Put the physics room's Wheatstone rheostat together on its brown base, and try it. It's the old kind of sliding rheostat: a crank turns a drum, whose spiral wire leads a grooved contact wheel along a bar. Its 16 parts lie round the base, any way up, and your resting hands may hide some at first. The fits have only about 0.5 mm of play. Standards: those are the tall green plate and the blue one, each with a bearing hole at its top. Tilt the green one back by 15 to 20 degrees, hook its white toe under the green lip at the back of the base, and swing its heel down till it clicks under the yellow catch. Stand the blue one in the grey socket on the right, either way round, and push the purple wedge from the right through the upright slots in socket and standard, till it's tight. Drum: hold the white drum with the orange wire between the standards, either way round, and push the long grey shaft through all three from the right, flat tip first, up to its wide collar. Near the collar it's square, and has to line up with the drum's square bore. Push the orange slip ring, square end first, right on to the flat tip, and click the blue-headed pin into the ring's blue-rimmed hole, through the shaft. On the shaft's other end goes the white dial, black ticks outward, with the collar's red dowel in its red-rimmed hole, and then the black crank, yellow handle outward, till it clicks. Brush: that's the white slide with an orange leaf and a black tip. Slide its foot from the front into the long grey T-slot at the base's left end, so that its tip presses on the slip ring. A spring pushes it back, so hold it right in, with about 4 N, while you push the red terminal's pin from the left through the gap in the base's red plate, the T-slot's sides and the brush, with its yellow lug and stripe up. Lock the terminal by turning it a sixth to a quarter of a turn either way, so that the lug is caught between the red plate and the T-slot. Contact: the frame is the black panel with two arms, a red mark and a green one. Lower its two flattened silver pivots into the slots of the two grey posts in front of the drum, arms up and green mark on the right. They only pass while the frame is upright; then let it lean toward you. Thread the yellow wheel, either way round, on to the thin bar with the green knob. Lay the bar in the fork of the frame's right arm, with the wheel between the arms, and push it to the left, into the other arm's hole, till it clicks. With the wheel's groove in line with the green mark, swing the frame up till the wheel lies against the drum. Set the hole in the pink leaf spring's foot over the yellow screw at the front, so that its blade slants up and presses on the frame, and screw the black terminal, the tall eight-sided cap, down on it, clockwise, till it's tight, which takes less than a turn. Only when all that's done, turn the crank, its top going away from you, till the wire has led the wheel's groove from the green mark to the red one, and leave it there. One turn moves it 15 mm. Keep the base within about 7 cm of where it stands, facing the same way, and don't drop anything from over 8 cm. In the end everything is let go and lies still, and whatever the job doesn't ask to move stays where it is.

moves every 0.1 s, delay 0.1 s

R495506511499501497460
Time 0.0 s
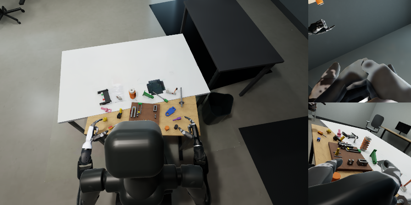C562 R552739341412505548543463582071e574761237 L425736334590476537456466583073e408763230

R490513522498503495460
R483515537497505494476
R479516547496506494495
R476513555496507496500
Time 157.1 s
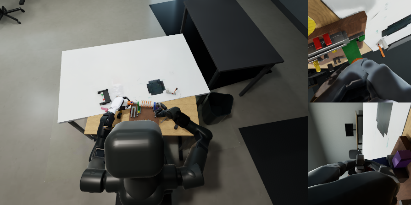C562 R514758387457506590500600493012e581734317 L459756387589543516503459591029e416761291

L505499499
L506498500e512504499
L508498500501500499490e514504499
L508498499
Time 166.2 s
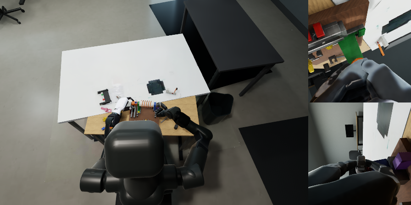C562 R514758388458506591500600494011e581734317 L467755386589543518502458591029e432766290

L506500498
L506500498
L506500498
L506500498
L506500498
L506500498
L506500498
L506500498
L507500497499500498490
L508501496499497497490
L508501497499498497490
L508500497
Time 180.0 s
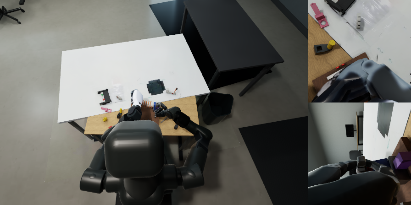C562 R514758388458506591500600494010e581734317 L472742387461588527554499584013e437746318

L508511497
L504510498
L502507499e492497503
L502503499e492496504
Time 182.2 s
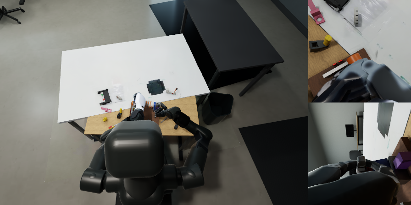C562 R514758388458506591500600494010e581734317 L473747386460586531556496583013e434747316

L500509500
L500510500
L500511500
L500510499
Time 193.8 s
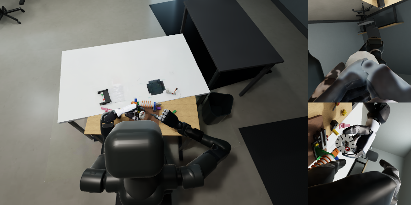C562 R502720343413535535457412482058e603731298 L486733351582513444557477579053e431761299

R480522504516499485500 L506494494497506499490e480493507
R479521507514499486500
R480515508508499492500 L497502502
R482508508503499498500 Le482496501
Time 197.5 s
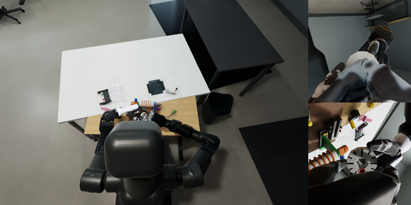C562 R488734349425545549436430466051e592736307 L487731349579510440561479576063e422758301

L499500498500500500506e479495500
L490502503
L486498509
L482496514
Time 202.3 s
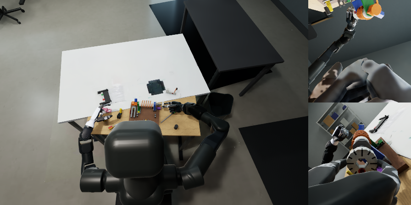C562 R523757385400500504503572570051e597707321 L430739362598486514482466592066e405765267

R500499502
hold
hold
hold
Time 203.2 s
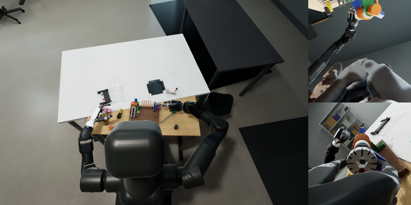C562 R522756386400497503500573568051e596706322 L430739362598486514482466592066e405765267

R494499500
R493496502
R491498501
R492500500e493489508
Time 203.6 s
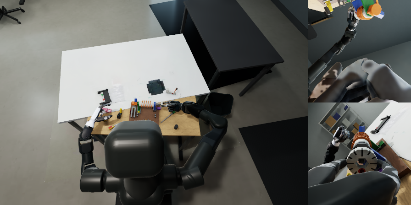C562 R520757386400499502501573568051e594703325 L430739362598486514482466592066e405765267

R492500500e492486510
R492499501
R492498501
R492499500
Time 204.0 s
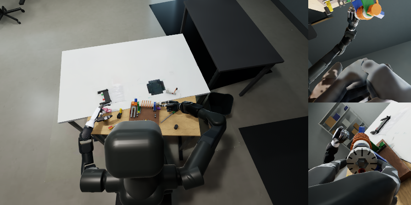C562 R517756386400498502500573569051e592700327 L430739362598486514482466592066e405765267

R493500500e493492506
R493500500e492490507
R493499500
R493498500
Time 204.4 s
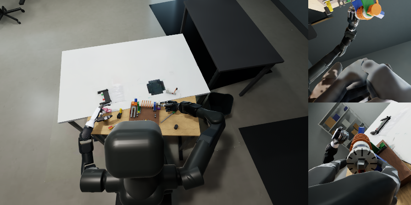C562 R515756386400498503501573569051e590698328 L430739362598486514482466592066e405765267

R493499500
R492500500
R491500501e492494506
R492499500e492493507
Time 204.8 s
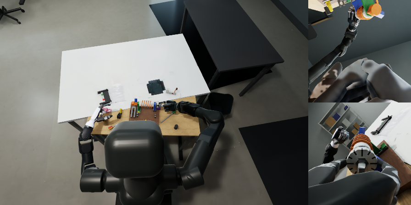C562 R512757386400498503500573568051e588697330 L430739362598486514482466592066e405765267

R494499500
R496499500
R497499500
R497500499
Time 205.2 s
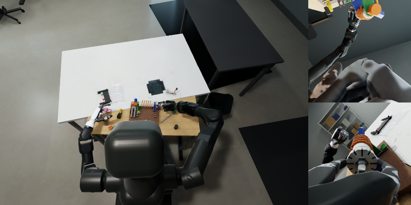C562 R512757386400499503501573568051e587696331 L430739362598486514482466592067e405765267

R497500499
R497500499
R500500500
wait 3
R499500499500500500525
R499500499500500500525
R500500500500500500517
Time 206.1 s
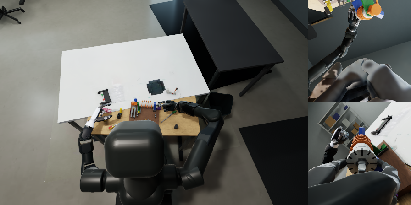C562 R511757386400499502501573568057e587696331 L430739362598486514482466592067e405765267

R501500500500500500505
R502500501
R502500501
hold
R501500499
R501499498
hold
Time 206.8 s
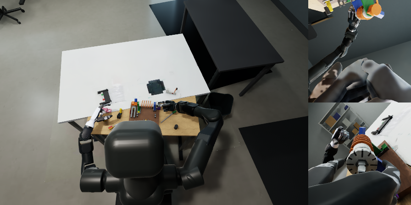C562 R511757386400498502500573568065e587696331 L430739362598486514482466592067e405765267

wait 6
R502498500
R505496500
R505497500
R506496500
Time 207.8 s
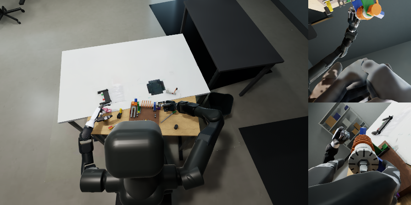C562 R512755386400498503501573569065e588695330 L430739362598486514482466592067e405765267

R505496499
R505496500e500491501
R506497500e500490501
R506496500
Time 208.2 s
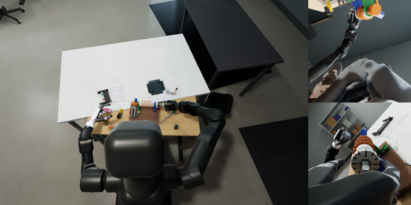C562 R514755386400498502500573568065e589693330 L430739362598486514482466592067e405765267

R504495501
R505495501
R506496500
R505497499
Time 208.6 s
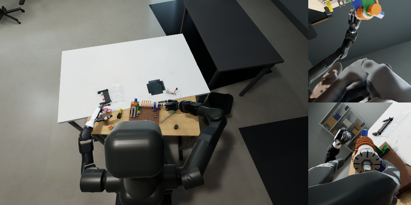C562 R516753386400498502500572569065e589691330 L430739362598486514482466592067e405765267

R506497499
R506497499
R505498500
R503499500
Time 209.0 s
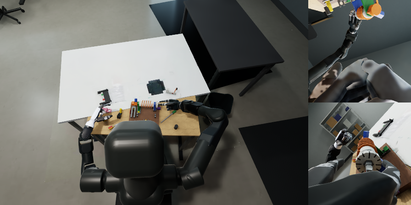C562 R518751386400497503500572569065e590690329 L430739362598486514482466592067e405765267

Re498494502
Re498495502
hold
R498498500
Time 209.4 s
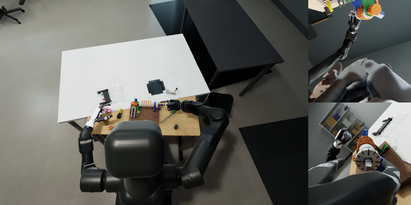C562 R519752386400499503501573568065e590689329 L430739362598486514482466592067e405765267

hold
hold
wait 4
R506494499501498499471 L493498492501497499500
R511487498503497499471 L487495485502494498500
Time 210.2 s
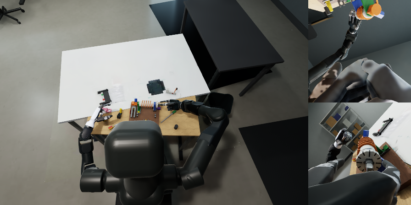C562 R518751386400498501499573569057e591688329 L430739362598486514482465592067e405765266

R510476495508490497485 L485496480501492497500
R508470491512484494500 L487499479500493497500
R503468490514482493500 L491500482499494497500
R500469491515482492500 L493501485498495497500
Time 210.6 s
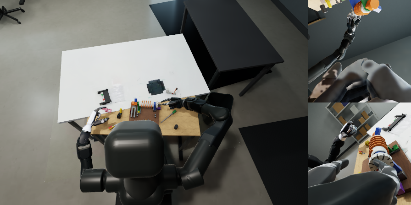C562 R520743382401504485491564576043e592683328 L425737356596484522473464590067e406766259

R498474491516482491500 L497501491499497498500
R497476492516482491500 L499501496
R495479492516482490500
R495482493516482490500
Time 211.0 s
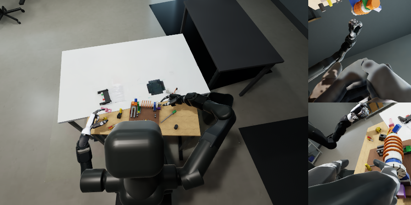C562 R519734377411525460475547585043e591673327 L423737353595482525470466589067e407767255

R491485493517481491500
R487488493517482491500
R482492492516481491500
R477495491516480492500
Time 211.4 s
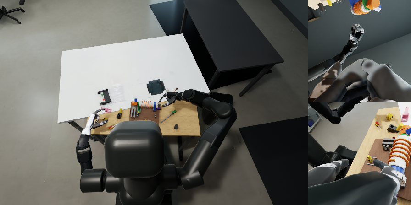C562 R515731373428546448458531585043e588667328 L423737353595482526469466589067e407767255

R472499491516480493500
R470503490516480493500
R466508490515480493500e478503513
R463511491515480494500e476507515
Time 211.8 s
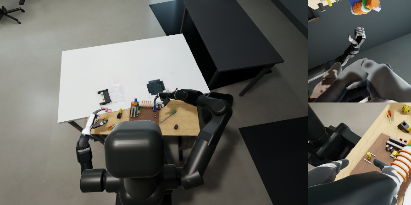C562 R506732369449565444438518576043e581665331 L423737353595482526469466589067e407767255

R459516493515480495500
R459522492515480493500
R455526494516481493500
R453528496517481493500
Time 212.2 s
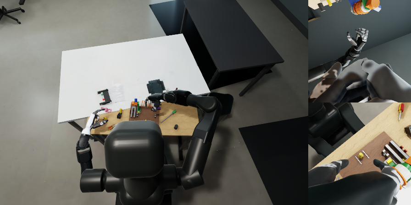C562 R492739366469581450421507561043e569668337 L423737353595482526469466589067e407767255

R450530498518483492500e452517516
R448532500519484491500e448519514
R444532500520486492500
R443533498520487491500
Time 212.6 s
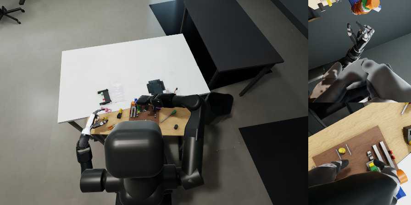C562 R474749368487595471410501544042e551673341 L423737353595482526469466589067e407767255

R443532496520487491500
R442529496521488491500
R447522495519491492500 Le495498498
R454518492516492494500 Le495498498
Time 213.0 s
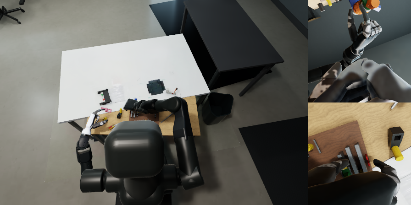C562 R456761369501600498406502533042e530678341 L423737353594481527468466588067e407767255

R464513492512493496500 L501502499
R473510494509496496500
R484505497506498498500
R492502499503499499500
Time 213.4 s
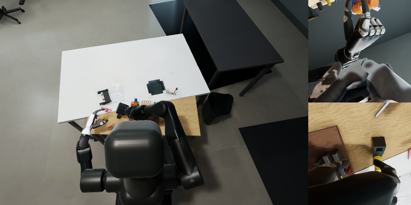C562 R446765366505599510404502527042e517682338 L423737353595481526469466589067e407767255

R498501500
R500500502
R501499503
R501499503
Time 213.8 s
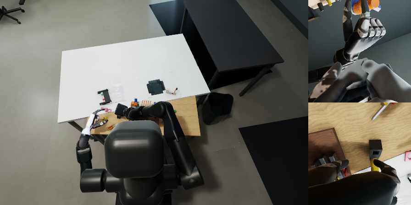C562 R445765366505599511404502527042e515682338 L423737353595482526469466589067e406766255

R500500502
hold
hold
hold
hold
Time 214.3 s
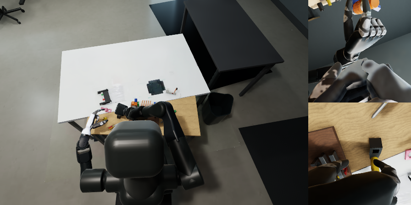C562 R445765367505599512404502528042e514683337 L423737353595481526469466589067e406766255

R492503499503498499500
R484505498507497498500
R476510494510497497500
R471515491511496496500
R479520492507496497500
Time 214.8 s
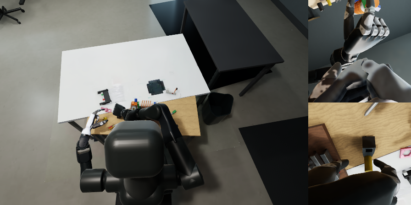C562 R441767368508597522404502527042e509685335 L423737353595481526469466589067e406766255

R487521494504496498500
R495519498
R501519501
R501516501
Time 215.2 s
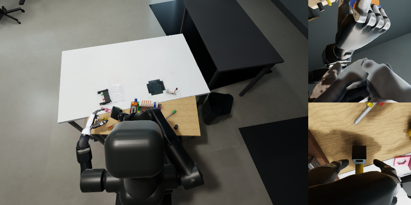C562 R437774368509595529403502524042e502690331 L423737353595481526469466589067e406766255

R500514498
R500509497
R499505497
R499503497
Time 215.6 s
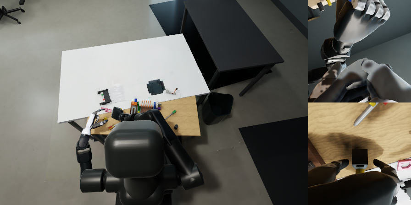C562 R437777369509595529403502525042e502693331 L423737353595481526469466589067e406766255

R499502498
R499502497
R499502497
R500501498
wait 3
R500500500500500500460
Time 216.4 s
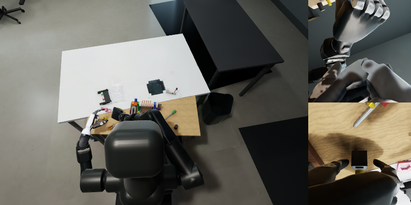C562 R437777368509596528403502524042e502693331 L423737353595481526469466589067e406766255

R500500500500500500460
R500500501500501500480
R500500500500500500480
R500500500500500500480
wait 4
R500492500
R500483500
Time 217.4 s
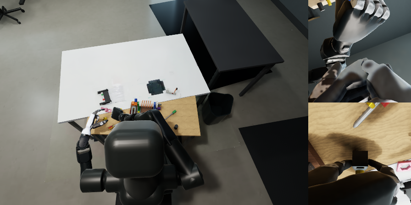C562 R437777368509596528403502524024e502692331 L423737353595481526469466589067e406766255

R503471503
R506461509501501499490
R520452519501501498490
R531447526501500498490
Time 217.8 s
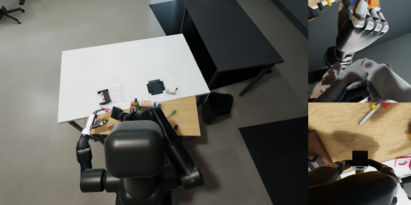C562 R439767367510596527403504522024e506682333 L423737353595481526469466589067e406766255

R543446531500501500490
R548446534500502503490
R552449534501504508490
R554452532501505512490
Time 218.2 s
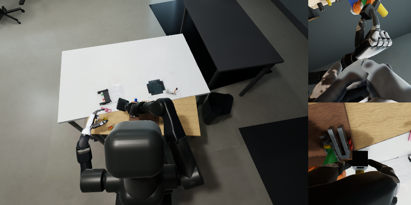C562 R455750377508597525403502522024e520668337 L423737353595481526469466589067e406766255

R560460528501506514490
R565466527501507516490
R570477523501508515490
R574488518500509514490
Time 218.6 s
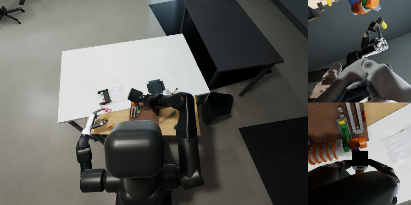C562 R474736386490596526405482527024e544662339 L423737353595481526469466589067e406766255

R575498511499510512490
R577504507499510511490
R576509501499510510490
R576511497498511509490
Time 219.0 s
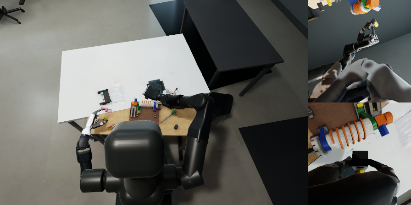C562 R496735389478594527411469534024e565663337 L423737353595481526469466589067e406766255

R574514492498511508490
R573515488498511507490e560519473
R565515485498510506490e553518472
R559514485498511506490
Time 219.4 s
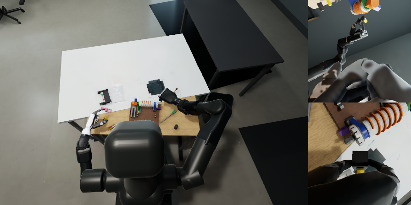C562 R523741385472592528420461545024e587669329 L423737353595481526469466589067e406766255

R545510486498508505490
R535508488499506503490
R521504494500504501490
R510503497
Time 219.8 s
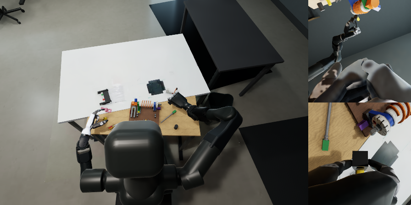C562 R536743381470591529425458552024e597672323 L423737353595481526469466589067e406766255

R503500499
hold
R501498501
R502499501
R501499501
hold
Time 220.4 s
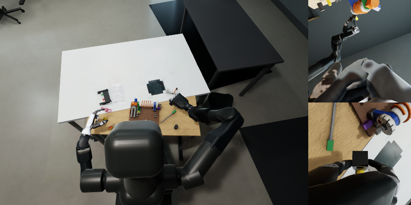C562 R536744381470591529426458552024e598673322 L423737353595481526469466589067e406766255

hold
hold
Re510509493
Re518520486
R503502500e522527482
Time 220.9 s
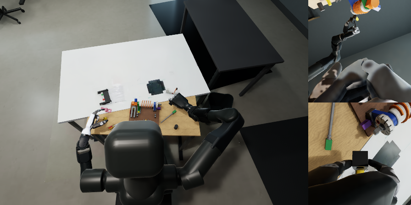C562 R535742381469590530425458551024e600676320 L423737353595481526469466589067e406766255

R506505498e522531480
R506505498e521534479
R506505498e520537478
R507504499e518540477
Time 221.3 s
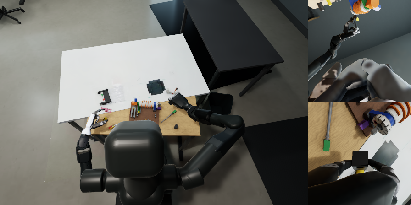C562 R535743381468590529426457552024e606684315 L423737353595481526469466589068e406766255

R506501500e516544476
R505498502e514550475
R506498502e512556473
R507499502e509563472
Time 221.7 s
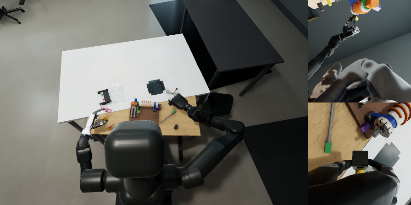C562 R534744380468590528426457551024e609693312 L423737353595481526469466589068e406766255

R509499503e506568470
R510499503501503498490e502574470
R513499504501503498490e497579469
R516499505501504497490e492583468
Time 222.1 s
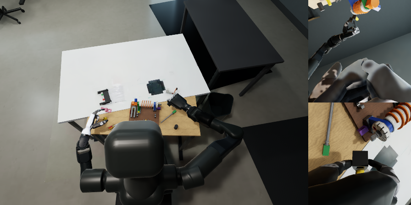C562 R532743379466590527425457550024e610701309 L423737353595481526469466589068e406766255

R519500505501505497490e487587467
R523500506502506497490e481590467
R526501506502507496490e475593468
R530502507502508496490e469595468
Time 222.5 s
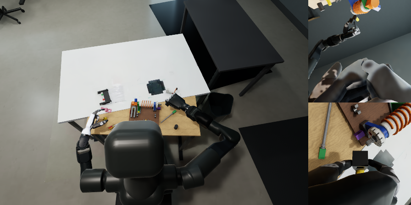C562 R529743379464590526424456547024e609711307 L423737353595481526469466589068e406766255

R533503508501510496490
R537504508501511496490
R533503507501509495490e475566475
R526498508502506495490e473564480
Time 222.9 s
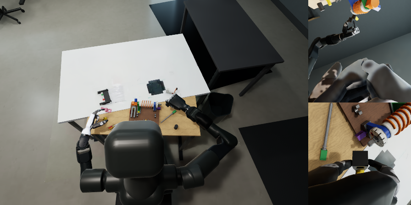C562 R531744379465590526425457549024e607719304 L423737353595481526469466589068e406766255

R522499507502506496490
R524502506501507496490
R527503506501507495490e482541485
R526498507502507496490e482539486
